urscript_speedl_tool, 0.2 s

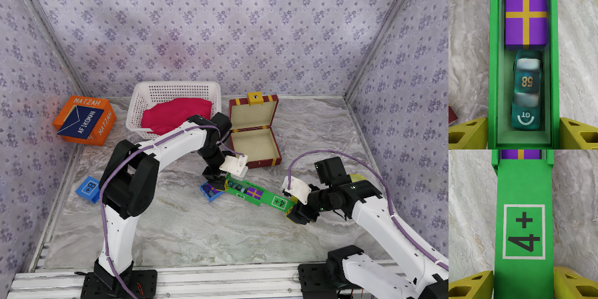R 221 747 314, -45 87 22, 45 0 89, 43. L 30 757 406, 44 87 -22, -44 -1 -90, 49. Camera 848, 2 82 57, 100 -2 0

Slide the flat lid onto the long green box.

speedl(in_tool([0.000, 0.000, 0.000, 0.00, 0.00, 0.00]), a=5) # right
rq_move(169) # right
speedl(in_tool([0.001, -0.001, 0.001, 0.00, 0.00, 0.00]), a=5) # left
rq_move(152) # left
